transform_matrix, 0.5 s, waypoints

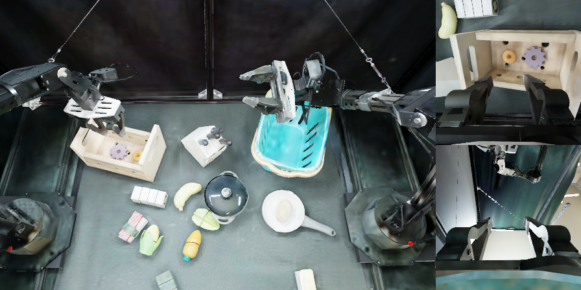R 259 -83 295, -16 89 42, -98 -11 -14, 48. L 223 254 149, -10 -28 -96, 26 92 -30, 43. Camera -160 -5 850, 44 -2 -90, -1 -100 1
right matrix: 0.083 -0.984 -0.159 0.259 0.434 -0.107 0.894 -0.083 -0.897 -0.143 0.418 0.295; gripper: 0.048
left matrix: -0.960 0.261 -0.100 0.223 0.279 0.919 -0.279 0.254 0.019 -0.296 -0.955 0.149; gripper: 0.043

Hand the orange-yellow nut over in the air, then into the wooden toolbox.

right matrix: 0.087 -0.984 -0.156 0.259 0.437 -0.102 0.893 -0.084 -0.895 -0.146 0.421 0.295
left matrix: -0.963 0.257 -0.088 0.228 0.271 0.922 -0.277 0.255 0.010 -0.290 -0.957 0.159; gripper: 0.044
